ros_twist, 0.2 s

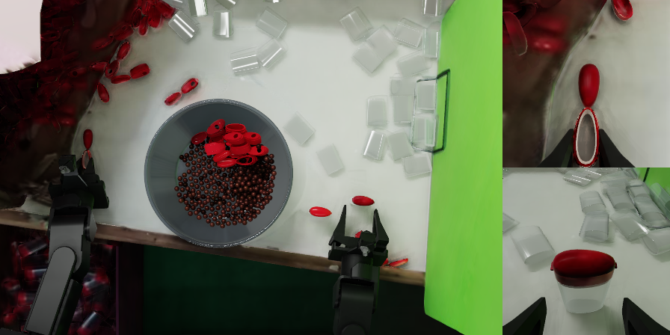R 542 -229 38, 91 -14 -38, -15 -99 1, 56. L 648 302 13, 75 1 -66, 2 -100 0, 18. Camera 563 -22 1298, 6 0 -100, -2 -100 0

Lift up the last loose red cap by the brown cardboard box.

right_twist: {linear: {x: -0.086, y: 0.015, z: 0.044}, angular: {x: 0.00, y: 0.00, z: 0.00}}
right_gripper: {position: 0.056}
left_twist: {linear: {x: -0.018, y: 0.013, z: 0.040}, angular: {x: 0.03, y: 0.03, z: -0.01}}
left_gripper: {position: 0.011}
